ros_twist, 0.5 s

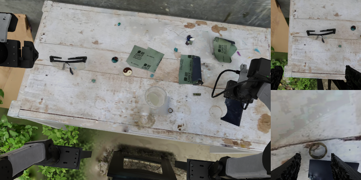R 317 -378 18, 20 -5 -98, -21 -98 0, 47. L 275 355 303, 45 0 -89, 1 -100 0, 94. Camera 41 9 806, 30 2 -95, 10 -99 1

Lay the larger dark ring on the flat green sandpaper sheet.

right_twist: {linear: {x: 0.001, y: 0.000, z: -0.012}, angular: {x: 0.00, y: -0.01, z: 0.00}}
right_gripper: {position: 0.046}
left_twist: {linear: {x: 0.000, y: 0.000, z: 0.000}, angular: {x: 0.00, y: 0.00, z: 0.00}}
left_gripper: {position: 0.094}
